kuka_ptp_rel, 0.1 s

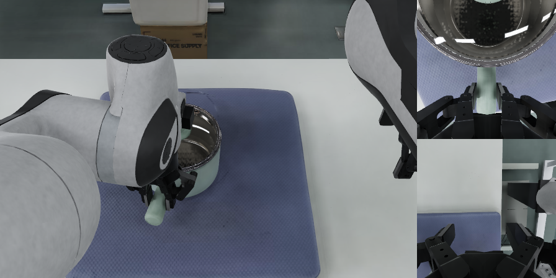R joints -1 -41 -1 -139 0 98 44, 333 -258 313, -1 0 -100, -100 1 1, 85. L joints 13 -25 -38 -151 -20 129 -43, 363 78 128, 0 0 -100, -21 -98 0, 28. Camera -89 -12 839, 63 1 -77, 1 -100 0

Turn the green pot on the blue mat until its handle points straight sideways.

L: PTP_REL {A1 -0.11, A2 -0.11, A3 0.38, A4 -0.16, A5 0.09, A6 0.06, A7 1.58}
L: GRIP(0.0)
